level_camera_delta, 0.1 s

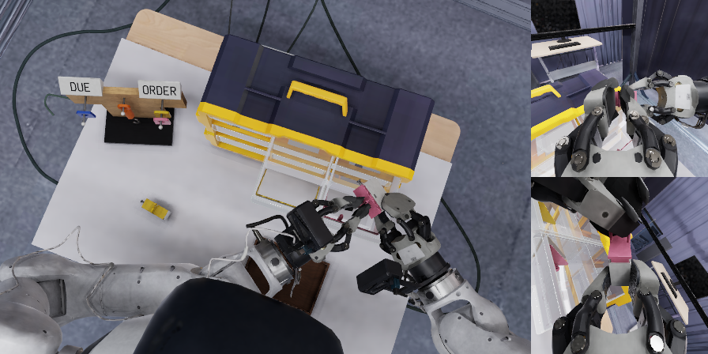R 193 1032 118, -55 1 83, 57 -73 38, 24. L 151 988 109, 83 -6 55, 55 0 -84, 3. Camera 1376, 0 99 15, 100 0 0

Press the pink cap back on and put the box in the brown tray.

R500500500500500500476 L506507503500500500497
